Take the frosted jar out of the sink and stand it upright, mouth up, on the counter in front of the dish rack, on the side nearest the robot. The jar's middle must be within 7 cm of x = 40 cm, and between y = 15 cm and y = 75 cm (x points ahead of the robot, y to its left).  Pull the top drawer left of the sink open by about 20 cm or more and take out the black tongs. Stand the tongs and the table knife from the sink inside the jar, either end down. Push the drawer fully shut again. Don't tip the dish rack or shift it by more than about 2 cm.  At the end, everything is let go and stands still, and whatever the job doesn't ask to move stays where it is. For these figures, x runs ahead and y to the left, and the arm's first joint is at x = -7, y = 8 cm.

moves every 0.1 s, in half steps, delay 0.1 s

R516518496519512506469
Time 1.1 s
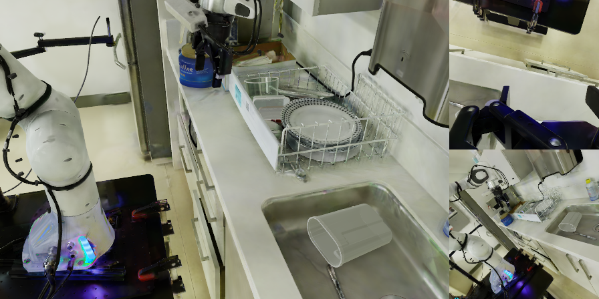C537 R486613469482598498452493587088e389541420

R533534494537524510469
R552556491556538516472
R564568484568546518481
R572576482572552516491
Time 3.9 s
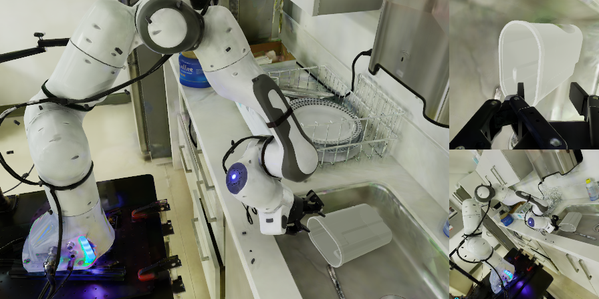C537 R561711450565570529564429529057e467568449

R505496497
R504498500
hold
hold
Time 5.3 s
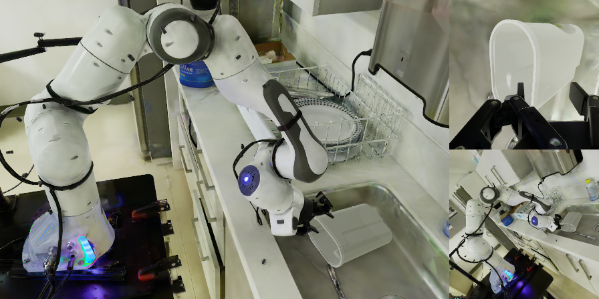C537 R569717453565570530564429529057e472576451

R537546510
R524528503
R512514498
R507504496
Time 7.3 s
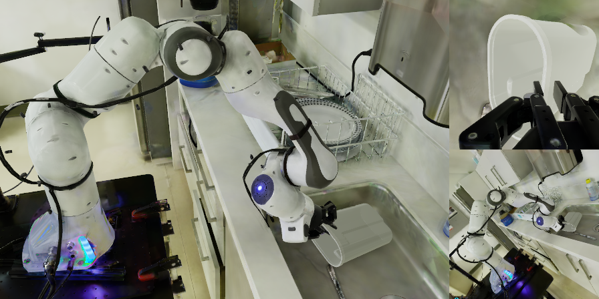C537 R575724455563571531564430531020e476584452

R497502499500500500480
R497502499500500500480
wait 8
R506468486504502500490
R512436471509502500490
R519400458516504501490
R519370451521504500490
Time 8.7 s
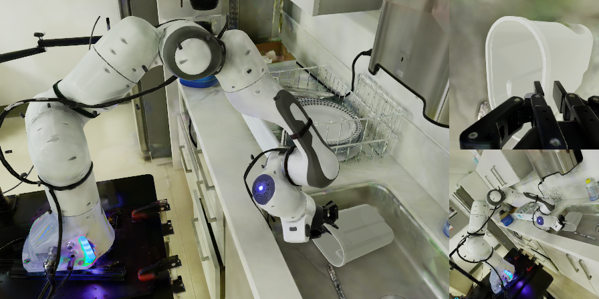C537 R576721454564570531564429529018e476582451

R511342449526504502483
R500326453529502503486
R479308468536496513489
R460296480542492523493
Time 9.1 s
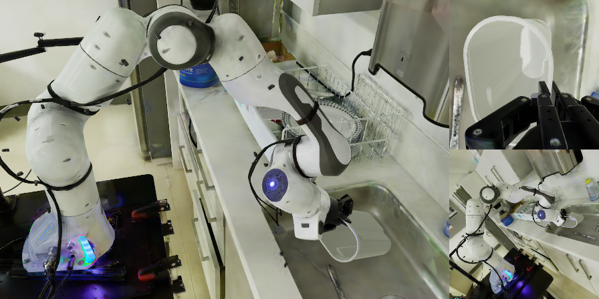C537 R581703445564568537565427521006e471572443

R442292497539488536500
R446336506528490528500
R437334513525488534500
R413340519514488547496
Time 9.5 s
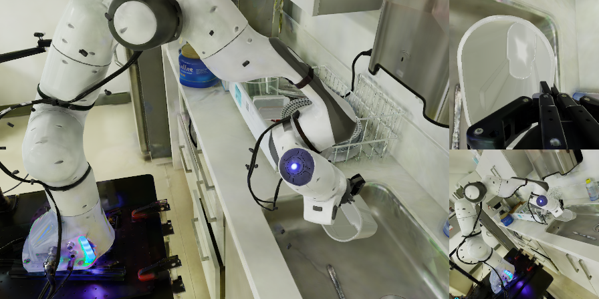C537 R577679442551569551575435513004e460558434

R393332516504486559496
R386346511484492563496
R384364507467496562496
R390396506450502556496
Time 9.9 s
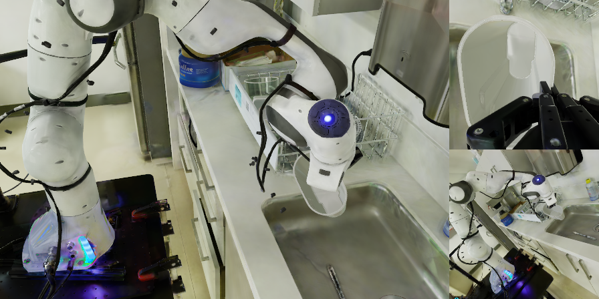C537 R564660444524581553589460521004e447549430

R399418506439504548496
R411436507430508539496
R421444508426510530496
R429454549435508518496
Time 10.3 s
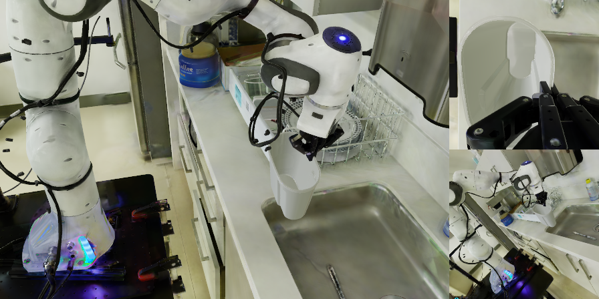C537 R547651447499597525595493529004e436544430

R435462591447508512496
R442472630468506503496
R451480651481506499496
R455484655489504497496
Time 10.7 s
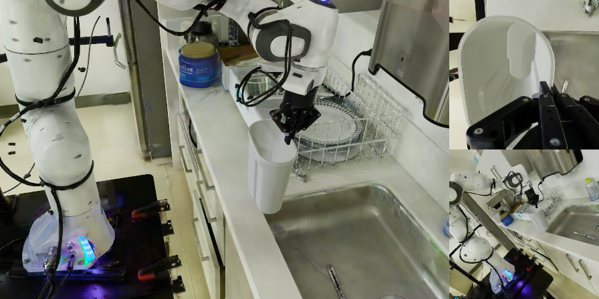C537 R536650464491600502596508528004e433543434

R459488653492504498496
R463492653494504497496
R469494659495504496496
R472494666495504496496
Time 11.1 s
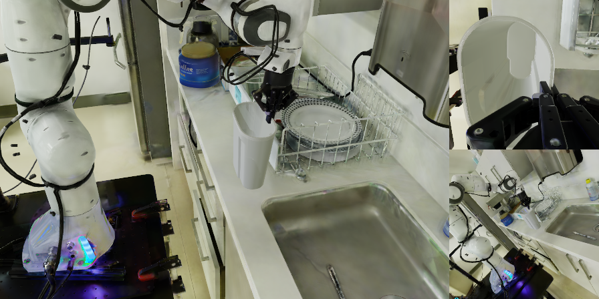C537 R526651489490599500596510527004e432543440

R476496673497504495496
R477496679497504495496
R478498681498504496496
R479498683498504496496
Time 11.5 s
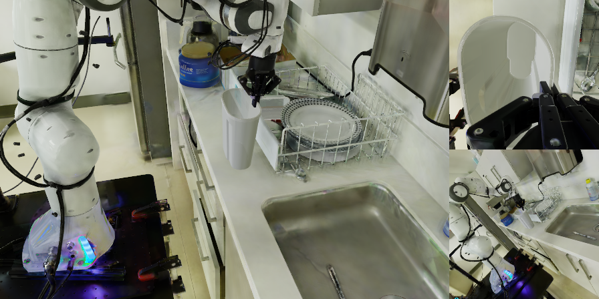C537 R518653515491600498596509528004e435546448

R479498683498506496496
R480496685499506498496
R478496686
R483494681
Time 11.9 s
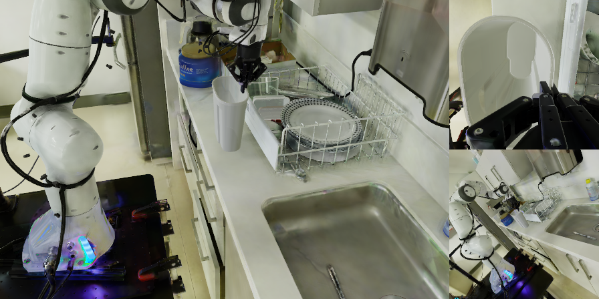C537 R510656542491600498596509527004e439553460

R484494676
R493492646
R504490618
R516484573500504496496
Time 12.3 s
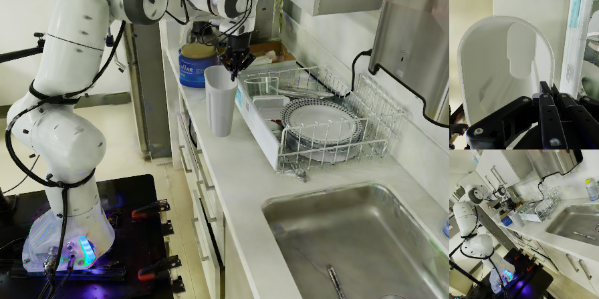C537 R503659566490600498596510527004e442562472

R526478541500504496496
R527472517500504496496
R526470507500504496496
R522468504500504496496
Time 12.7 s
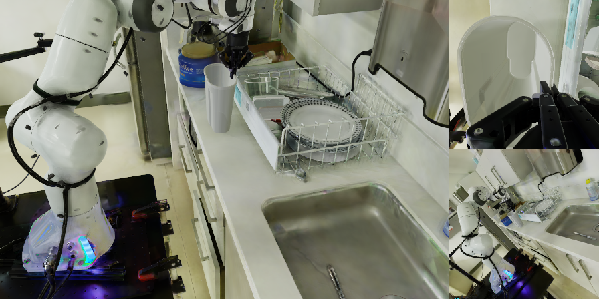C537 R502660573490599498596510528004e444568477

R522470502500504496496
R519476501
R511486503
R504496503
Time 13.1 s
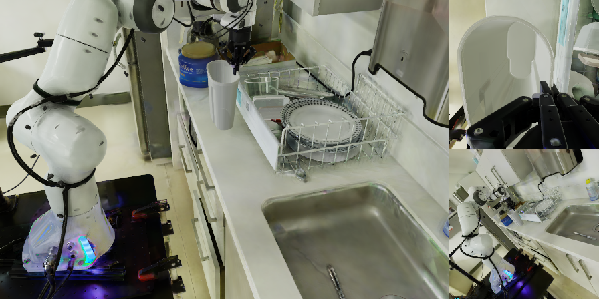C537 R505657573492600498596508526004e444568477

hold
R496504502
hold
hold
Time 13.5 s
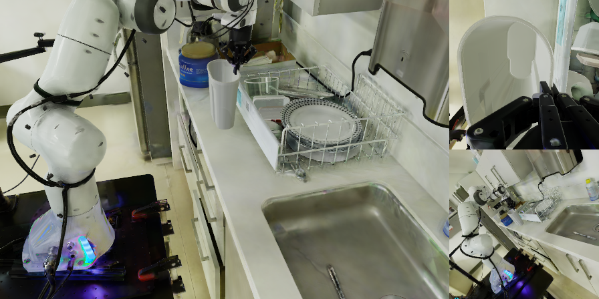C537 R505657573492600498596508526004e445568477

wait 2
R498520501498500496496
R497540504495500496496
R497552504
R497556506
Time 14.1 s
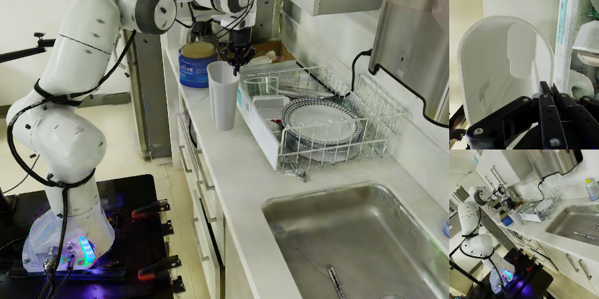C537 R505659573492600496596508526004e445569478

R499540507
R501522506
R502508504
hold
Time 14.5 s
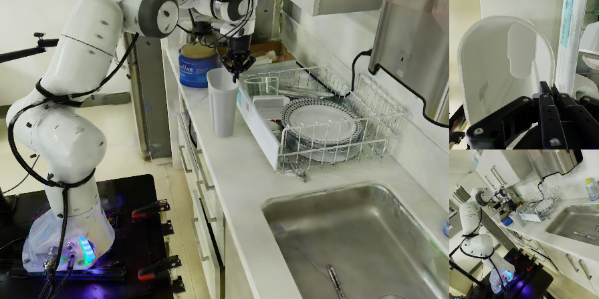C537 R505665573492600495596509526004e446571480

R502500504503500496530
R501500502503500496530
R498500501501500497528
R498500496499500498518
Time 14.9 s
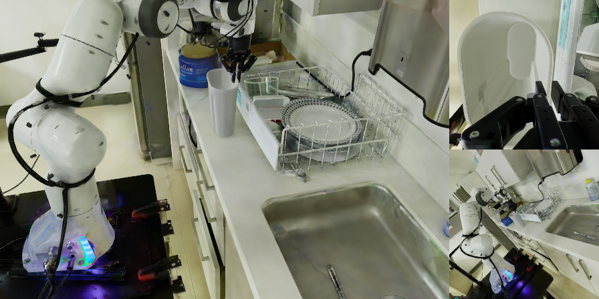C537 R505665574493600496596508526019e445571480

R497502495499500498510
R499502494
R499500494
R498500492
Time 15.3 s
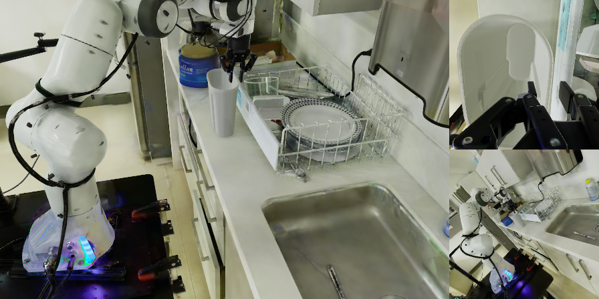C537 R505665575494600496596507526033e445571480

R499498494
R498496496
hold
hold
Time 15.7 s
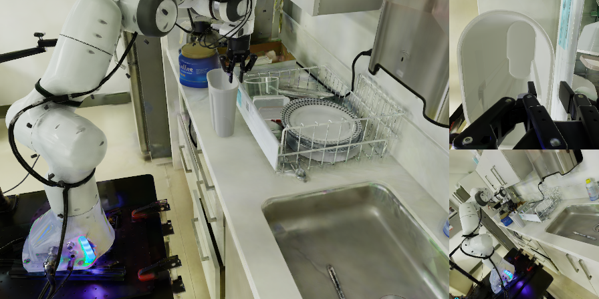C537 R505665574494600496596507526033e445571480

hold
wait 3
R493460499500494500500
R483418498500490500500
R455410492500454500500
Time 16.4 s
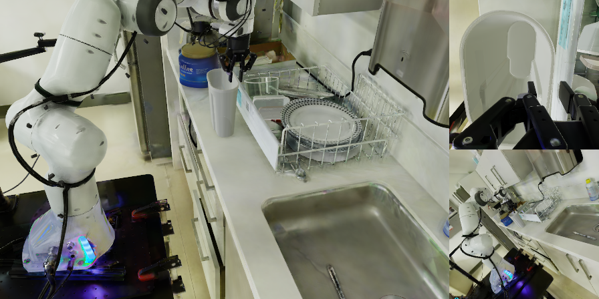C537 R505663574494600496596506526033e444569479

R428418484498418501500
R406450477496392502500
R396476471495382503500
R396492467495378503500
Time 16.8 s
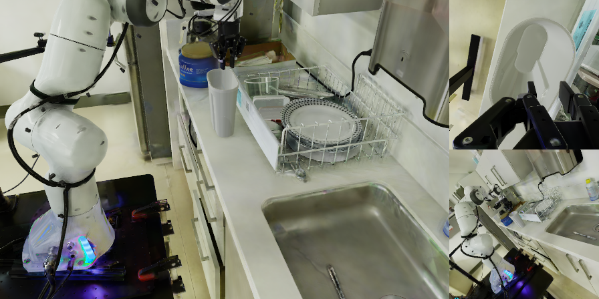C537 R496652574497600495580505559033e439563475

R402496468497376504500
R406496468499374503500
R408494467501374502500
R412500467499374498500
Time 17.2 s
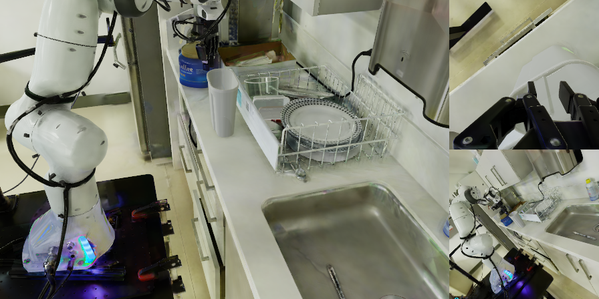C537 R480651571500600492531507595033e433556470

R417506467495374496500
R428528466490374489505
R437548466487376484505
R448578466483378477500
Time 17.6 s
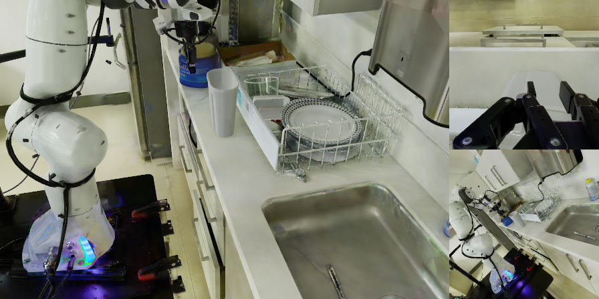C537 R466654568509599492469511595037e427551465

R455600467480380470500
R461616469477382465500
R464624471476384463500
R466630475475386461500
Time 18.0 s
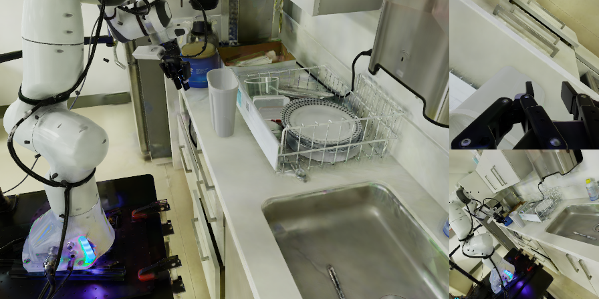C537 R459670563531595493425529559038e424550464

R469636480474388459500
R479652482475398457500
R487666484478410455500
R502678487486434453500
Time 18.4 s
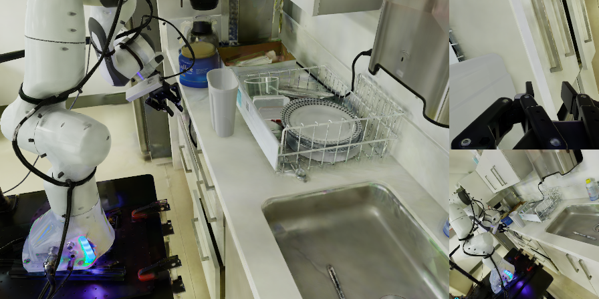C537 R454690556554584505416553505038e422553470

R513684491494454454500
R528680497501474454500
R539672504507488453500
R537642519511496460500
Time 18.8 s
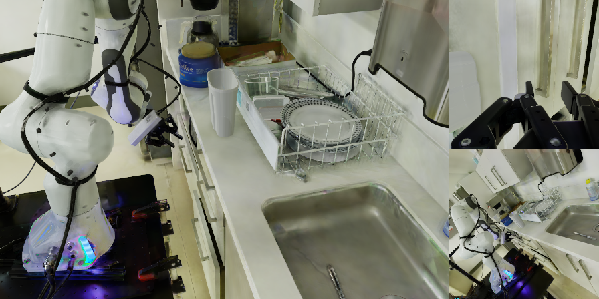C537 R454716548569571516432571482038e421566485

R533616528513498468500
R524574537511500478500
R522540541509500486500
R517514541507500492500
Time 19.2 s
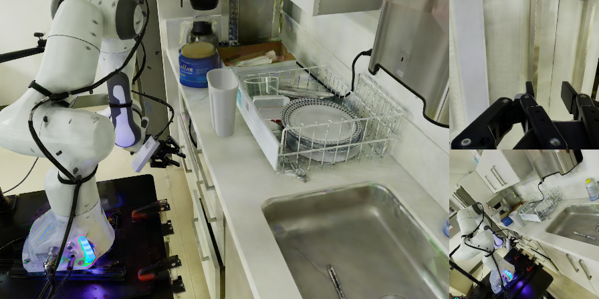C537 R457733546577560519442580483038e419581497

R516502539506500494500
R515500533506500494500
R513502529504500495500
R509506522
